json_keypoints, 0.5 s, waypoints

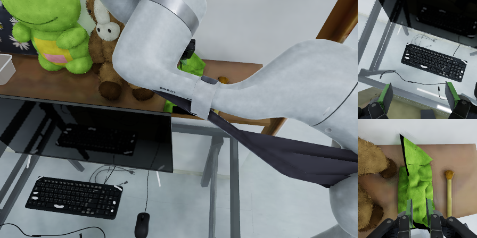R 556 -127 136, 33 -39 -86, -41 -88 24, 26. L 353 442 -5, 47 -1 -88, 0 -100 1, 88. Camera 69 -15 557, 56 -13 -82, -22 -97 0
{"right": {"points": [515.9, -80.1, 238.6, 565.2, -106.9, 130.1, 546.3, -147.0, 141.0]}, "left": {"points": [295.8, 443.3, 100.8, 352.9, 388.7, -4.3, 352.7, 496.2, -5.3]}}

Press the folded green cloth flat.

{"right": {"points": [512.6, -99.9, 230.6, 564.6, -120.5, 122.0, 545.4, -161.3, 130.2]}}
